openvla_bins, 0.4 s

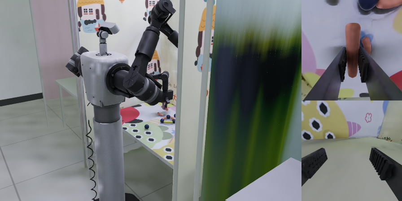R 336 58 1531, 27 83 48, 76 -49 43, 80. L 116 59 2200, 0 94 35, -83 19 -52, 17. Camera 874, 0 -94 -34

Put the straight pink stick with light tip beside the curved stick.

128 128 128 128 128 128 255 128 143 143 127 117 124 9
